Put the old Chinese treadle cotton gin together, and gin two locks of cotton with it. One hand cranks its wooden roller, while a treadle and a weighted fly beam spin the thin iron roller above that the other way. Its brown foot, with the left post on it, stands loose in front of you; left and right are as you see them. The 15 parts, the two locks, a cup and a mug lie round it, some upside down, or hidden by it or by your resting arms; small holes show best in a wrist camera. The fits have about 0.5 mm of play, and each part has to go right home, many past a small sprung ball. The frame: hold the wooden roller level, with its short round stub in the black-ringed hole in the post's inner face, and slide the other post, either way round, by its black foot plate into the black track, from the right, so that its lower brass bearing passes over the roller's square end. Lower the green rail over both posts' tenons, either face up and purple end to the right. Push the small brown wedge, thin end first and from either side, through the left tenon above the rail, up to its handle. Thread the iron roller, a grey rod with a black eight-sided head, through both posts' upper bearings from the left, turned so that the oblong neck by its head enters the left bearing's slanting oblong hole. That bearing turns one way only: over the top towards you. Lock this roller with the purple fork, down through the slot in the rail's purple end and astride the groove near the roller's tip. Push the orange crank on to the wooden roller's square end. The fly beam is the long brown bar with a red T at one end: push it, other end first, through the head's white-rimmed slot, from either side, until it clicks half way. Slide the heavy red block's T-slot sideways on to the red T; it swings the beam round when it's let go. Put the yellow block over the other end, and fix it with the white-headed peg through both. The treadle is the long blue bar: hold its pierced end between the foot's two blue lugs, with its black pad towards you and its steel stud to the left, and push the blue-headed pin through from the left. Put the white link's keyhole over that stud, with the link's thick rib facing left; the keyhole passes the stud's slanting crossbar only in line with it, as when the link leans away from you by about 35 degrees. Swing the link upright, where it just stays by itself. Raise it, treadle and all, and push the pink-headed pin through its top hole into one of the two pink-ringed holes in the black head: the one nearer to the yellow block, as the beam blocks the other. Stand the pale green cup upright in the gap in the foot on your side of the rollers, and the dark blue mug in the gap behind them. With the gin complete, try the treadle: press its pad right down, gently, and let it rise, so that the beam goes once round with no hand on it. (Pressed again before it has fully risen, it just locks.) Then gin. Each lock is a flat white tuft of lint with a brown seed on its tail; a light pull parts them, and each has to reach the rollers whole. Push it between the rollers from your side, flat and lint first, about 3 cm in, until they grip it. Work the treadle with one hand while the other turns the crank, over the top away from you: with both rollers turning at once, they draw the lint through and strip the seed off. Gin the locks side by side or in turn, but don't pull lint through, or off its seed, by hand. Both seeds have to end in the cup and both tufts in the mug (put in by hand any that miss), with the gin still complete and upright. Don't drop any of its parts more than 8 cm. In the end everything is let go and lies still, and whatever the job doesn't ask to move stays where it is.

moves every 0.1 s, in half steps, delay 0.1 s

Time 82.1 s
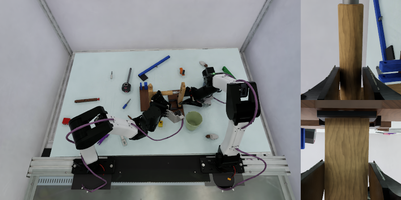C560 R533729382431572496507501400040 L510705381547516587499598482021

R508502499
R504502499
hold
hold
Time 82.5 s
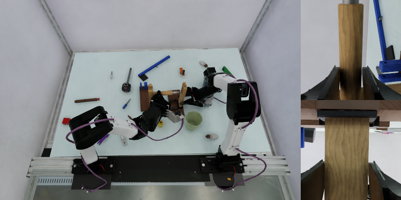C560 R534729382431572495508501400040 L510705381547516587499598482021

hold
hold
R496502499
R492502499
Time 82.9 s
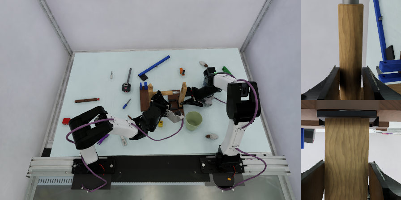C560 R534729382431573495508501400040 L510705381547516587499598482021

R492502499
R492502499
R492502499
R492502499
R494502499
R496502501
R496502501
R496502501
R496502501
R496502501
R496502501
R496502501
R496502501
R496502501
R496502501
R492502499
R487502498502502498490
R484502499
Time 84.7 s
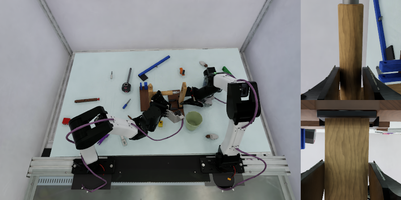C560 R534729382432573495507500400040 L510705381547516587499598482021

R479502498
R477502496
R477502494
R476502492
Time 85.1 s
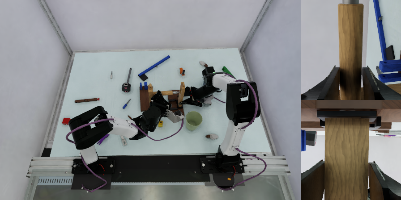C560 R532729382433574496507500400040 L510705381547516587499598482021

R474502493
R474502493
R476502492
R476502492499498506490
